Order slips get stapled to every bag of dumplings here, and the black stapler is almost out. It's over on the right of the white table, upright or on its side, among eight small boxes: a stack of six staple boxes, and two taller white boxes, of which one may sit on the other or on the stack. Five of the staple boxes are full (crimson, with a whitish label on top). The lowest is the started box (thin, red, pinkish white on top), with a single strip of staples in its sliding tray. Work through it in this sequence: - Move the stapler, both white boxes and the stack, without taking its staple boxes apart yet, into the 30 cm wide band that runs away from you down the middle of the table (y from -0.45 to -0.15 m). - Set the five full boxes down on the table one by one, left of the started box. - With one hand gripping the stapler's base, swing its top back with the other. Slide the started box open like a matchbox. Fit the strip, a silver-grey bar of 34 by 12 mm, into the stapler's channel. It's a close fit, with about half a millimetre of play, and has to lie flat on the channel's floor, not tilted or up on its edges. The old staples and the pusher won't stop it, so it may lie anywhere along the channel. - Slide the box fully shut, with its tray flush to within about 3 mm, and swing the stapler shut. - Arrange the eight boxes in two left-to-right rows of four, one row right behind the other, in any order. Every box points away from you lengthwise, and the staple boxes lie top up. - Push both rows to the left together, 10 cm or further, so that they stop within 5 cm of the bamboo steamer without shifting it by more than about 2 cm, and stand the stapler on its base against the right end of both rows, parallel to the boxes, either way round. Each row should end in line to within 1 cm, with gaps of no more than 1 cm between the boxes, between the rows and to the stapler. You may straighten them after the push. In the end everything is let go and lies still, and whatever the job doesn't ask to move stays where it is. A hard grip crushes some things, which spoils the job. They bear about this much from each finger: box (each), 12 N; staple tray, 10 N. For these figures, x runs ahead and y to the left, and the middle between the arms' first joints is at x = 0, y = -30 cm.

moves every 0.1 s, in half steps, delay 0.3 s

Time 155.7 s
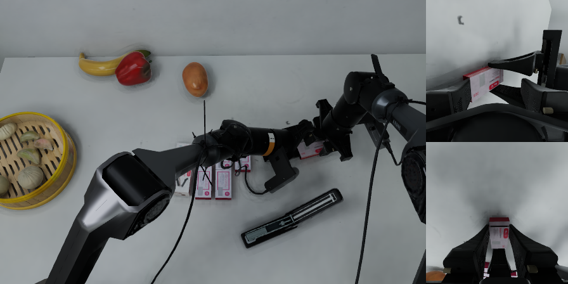C564 R556706344485599496525500403036 L549699342580556522554417514066

L469500490498500498500
L456494487
R504498501 L450488486
R511500504 L463490490
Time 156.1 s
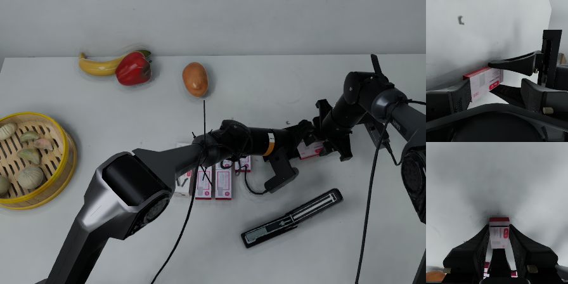C564 R556706344485599496526500403036 L549699342580556522554417514066

R511500504 L479490496
R509500502 L488488503464474487500
R507500503 L493486504427450477500
L492486502399430469500
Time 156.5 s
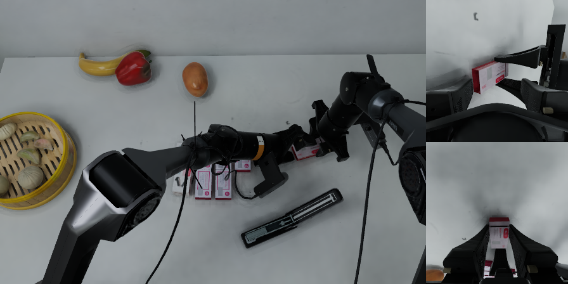C564 R554706343485599495527500404036 L543699339580557521555418514066

L492486502388424465500
L492486502386424466500
L493486504386424466500
L494488501386424466500
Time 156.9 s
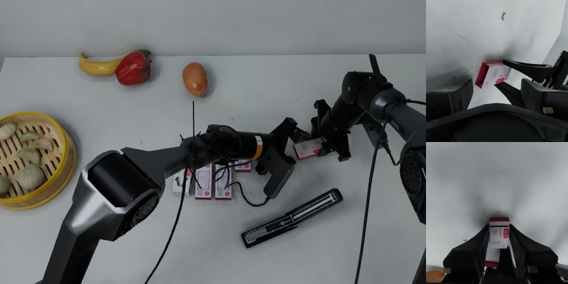C564 R555706343485599496526500403036 L543699339579557522537426556066

L494488501386424466500
L497500503423448474487
L497512505459472482487
L498520502488490490494
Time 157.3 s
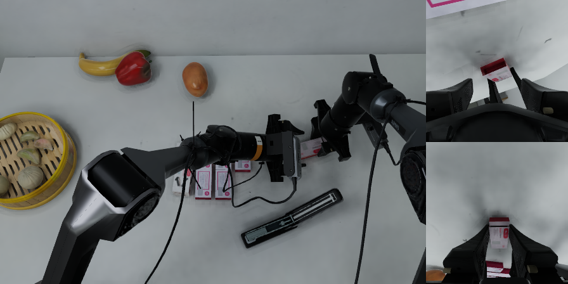C564 R555706343485599496526500403036 L543699338580557522493474596066

L497526503497498495500
L494520501
L497514503
L501510504
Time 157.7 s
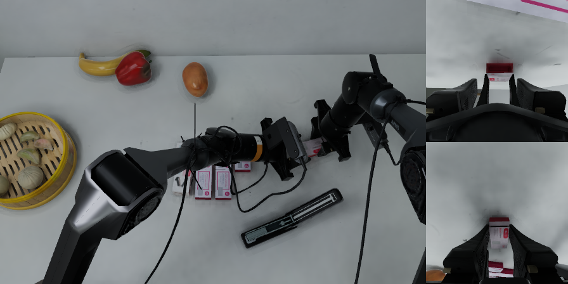C564 R555706343485599496526500403036 L544701339581555523474499596053

L503512505
L508510507
L505504505
L503500503
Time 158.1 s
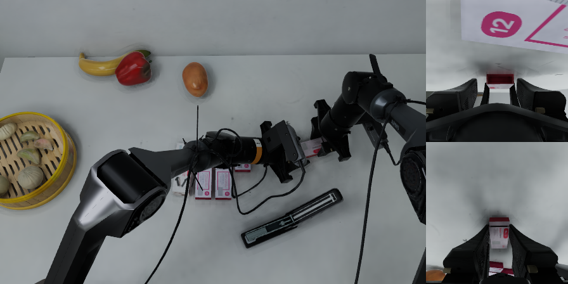C564 R555706343485599496526500403036 L544704339581555522474499597053

L500496502
L500496502
L500496500
L500496500
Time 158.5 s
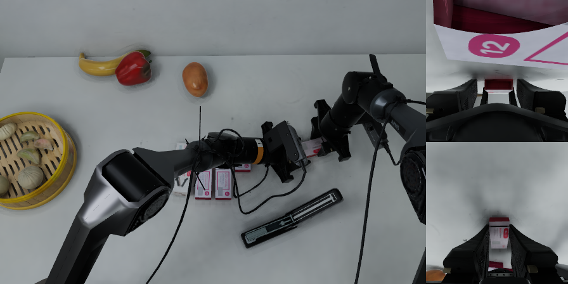C564 R555706344485599496526500403036 L545705340581555522474499596053

hold
hold
hold
hold
hold
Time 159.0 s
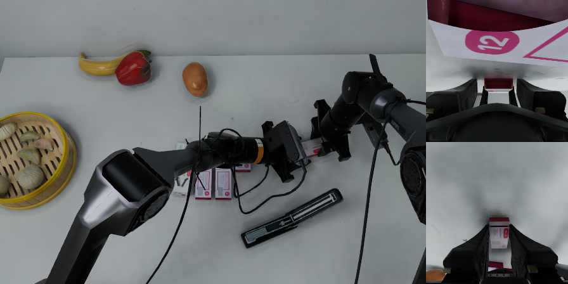C564 R555706344485599496526500403036 L545705340581554522474499597053

L496500501498498500495
L496500501498498500495
L496500501498498500495
L498500502500498500495
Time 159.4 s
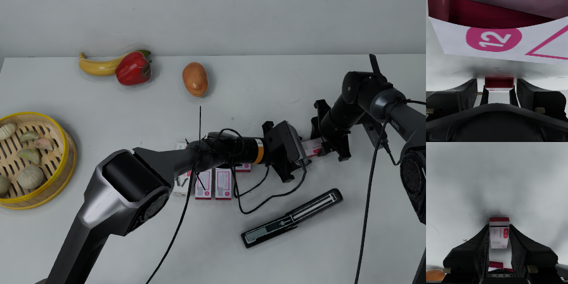C564 R555706344485599496526500403036 L545705339581554522474499597052

L498498502500500500495
L498498502500500500495
L500498500500500500495
L502498498500500500495
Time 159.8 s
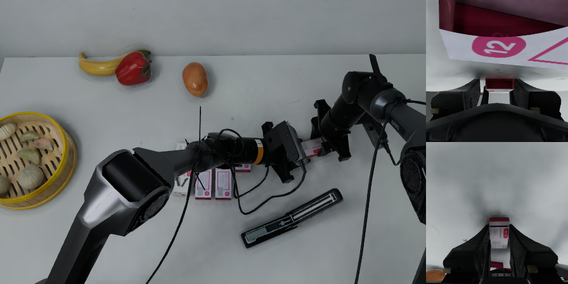C564 R555706344485599496526500403036 L545705339581554522474500596045

L500498500500500500495
hold
hold
hold
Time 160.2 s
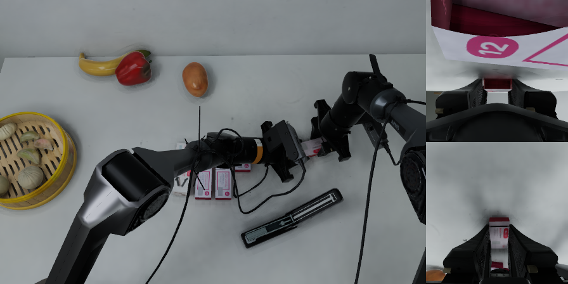C564 R555706343485599495526500403036 L545705340581554523473500596038

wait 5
R500500500500500500508
R500500498500500500508
R500500500500500500505
hold
hold
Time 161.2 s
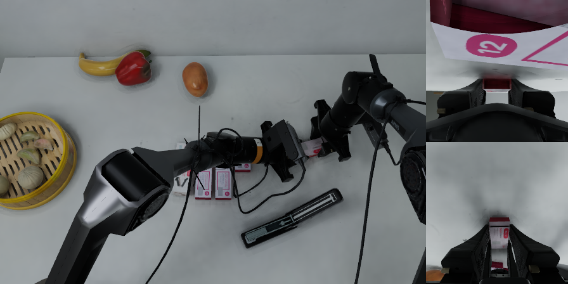C564 R555706343485599495526500403040 L545705340581554522473501596036

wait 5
R509500502
R515500503
R519498504
R515498503
R513498503
R515500501
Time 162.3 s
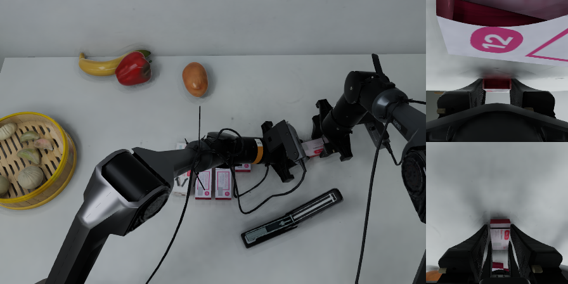C564 R556706344485599496525500403043 L545705340581554522473501596036

R517500502
R516500500
R512500499
R505502497
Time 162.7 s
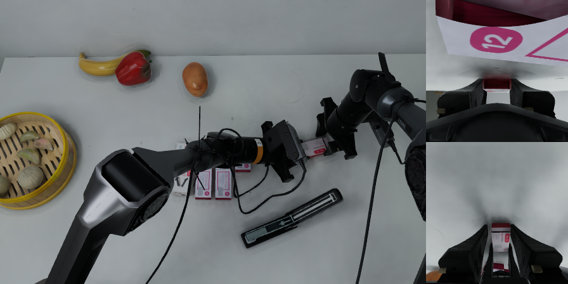C564 R559706345484599497525501403043 L545705340581554522473500596036

R503502493
R501502494
R501502494496498499495
R500504492496498499495
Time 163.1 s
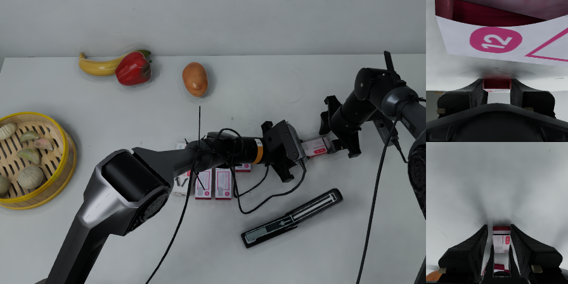C564 R560705346484599498524502403043 L545705340581554522473500596036

R500504492496498501495
R501504494498498500495
R501502496498498500495
R500502498498500500495
R500502498
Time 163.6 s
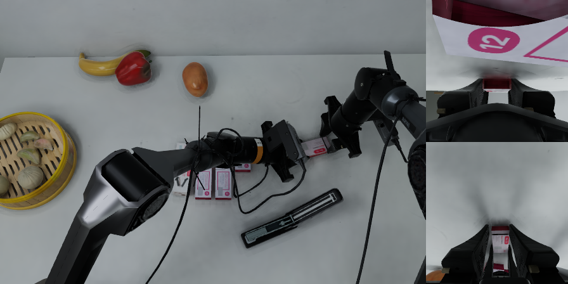C564 R560705345484599497525501403037 L545705340581554522473500596036

hold
hold
hold
hold
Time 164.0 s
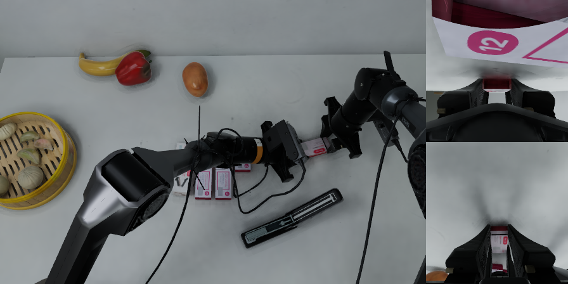C564 R561705345484599496526500403032 L545705340581554522473501596036

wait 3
R511500504
R524500507
R522500505
R522500505
R520498506
R520498506
R515498505
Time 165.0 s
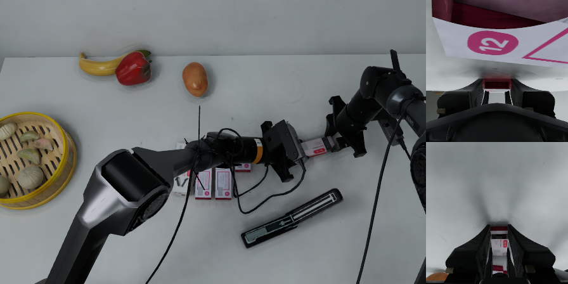C564 R564706346484599496525500403032 L545705340581554522473501596036

R513498503
R513498505
R515498505
R518498506
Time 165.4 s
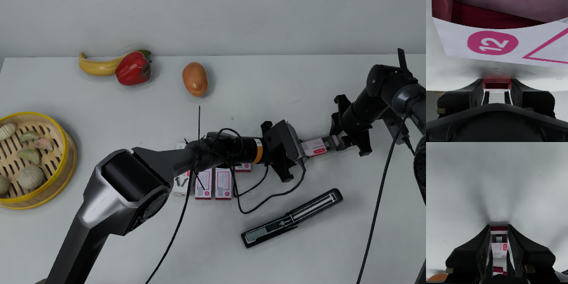C564 R566706346484599496525500403032 L545705340581554522473501596036

R513498503
R509498502
R502498502
hold
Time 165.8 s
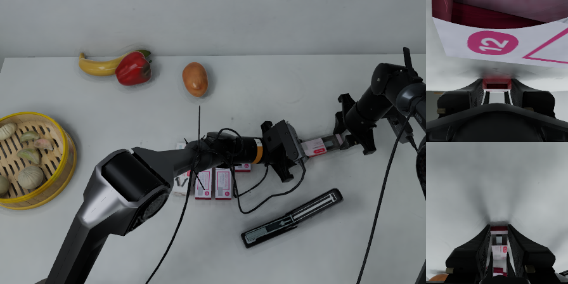C564 R569706347484599496525500403032 L545705340581554522473501596036

hold
hold
R502498502500498498510
R502498500500498498510
R500498500500498498506
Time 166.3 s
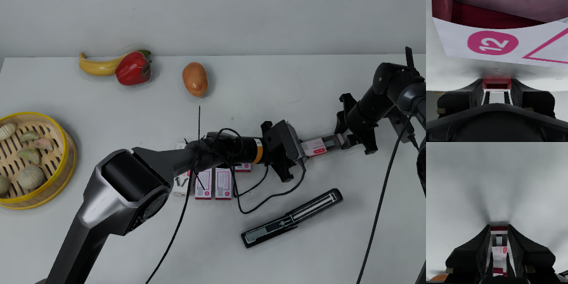C564 R569706347484599496525500403032 L545705340581554522473501596036

hold
hold
hold
R489488498
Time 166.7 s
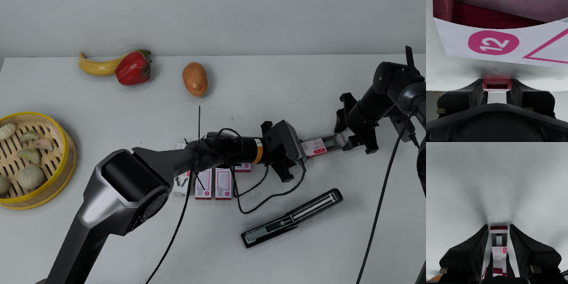C564 R570706347484599495526500403041 L545705340581554522473501596036

R480476494
R472470492503500495500
R468466493506502489500
R472476492506502480500
R477488491507502476500
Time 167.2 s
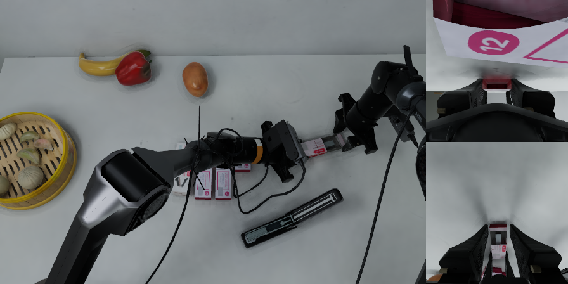C564 R568704347485599495526499404041 L545705340581554522473501596036

R486494493507502478500
R494498499507502486500
R497498505507502494500
R499498504
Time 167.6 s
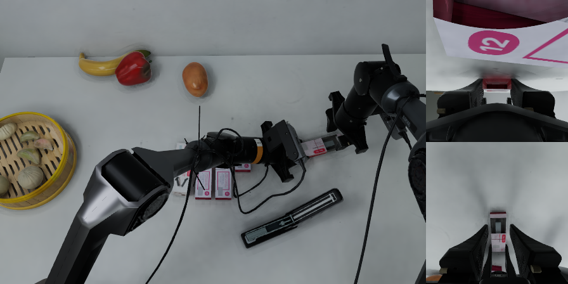C564 R564701345495600496527498404041 L545705340581554522473501596036

R498498502
R498496502
R499496504
R501498504
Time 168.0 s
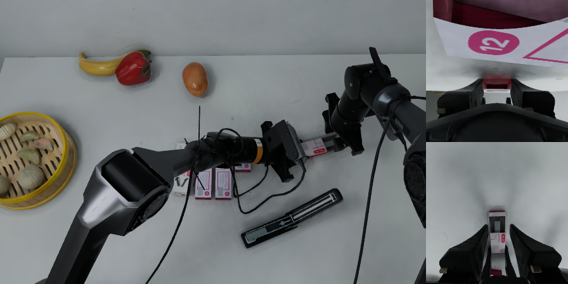C564 R563701345500600498526498404041 L545705340581554522473501596036

hold
hold
hold
hold
